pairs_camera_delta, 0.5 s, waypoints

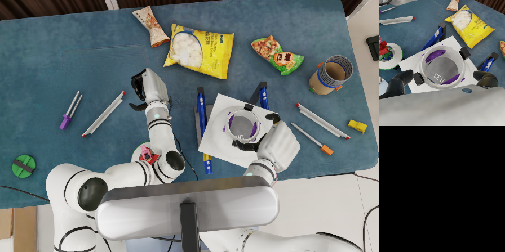R 156 13 796, -41 -31 86, 76 -63 14, 91, tips -2 78 138, -10 158 146, -18 69 92, -34 75 80, -50 77 69. L -158 -86 942, -64 17 75, 24 -89 40, 52, tips 0 91 127, 16 136 147, 21 69 88, 37 74 78, 53 78 69. Camera 1119, 0 -23 -97

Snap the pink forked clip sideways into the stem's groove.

R: position x=+0 y=+0 z=+0 grip=+5 thumb thumb_x=+0 thumb_y=+1 thumb_z=+0 | L: position x=+26 y=+105 z=-2 rotation rx=+5.3 ry=-0.9 rz=-27.6 grip=+7 thumb thumb_x=+0 thumb_y=+1 thumb_z=-1 index index_x=+0 index_y=+0 index_z=+0 middle middle_x=+0 middle_y=+0 middle_z=+0
